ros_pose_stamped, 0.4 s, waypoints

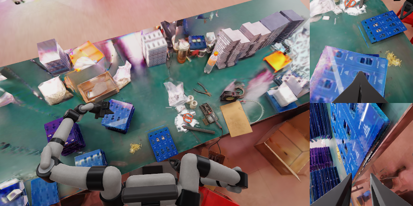R 153 -130 25, 58 69 -45, -28 -35 -90, 25. L 427 224 313, -5 -74 -67, -100 8 -1, 0. Camera 48 -16 1354, 38 -2 -92, -5 -100 0
right_pose: {position: {x: 0.1534, y: -0.1299, z: 0.0251}, orientation: {x: -0.801, y: 0.286, z: -0.184, w: 0.494}}
right_gripper: {position: 0.0250}
left_pose: {position: {x: 0.4269, y: 0.2240, z: 0.3133}, orientation: {x: 0.616, y: -0.675, z: 0.279, w: 0.295}}
left_gripper: {position: 0.0000}

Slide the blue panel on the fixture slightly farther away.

right_pose: {position: {x: 0.1504, y: -0.1248, z: 0.0245}, orientation: {x: -0.858, y: 0.275, z: -0.140, w: 0.410}}
right_gripper: {position: 0.0120}
left_pose: {position: {x: 0.4287, y: 0.2266, z: 0.3106}, orientation: {x: 0.619, y: -0.671, z: 0.277, w: 0.298}}
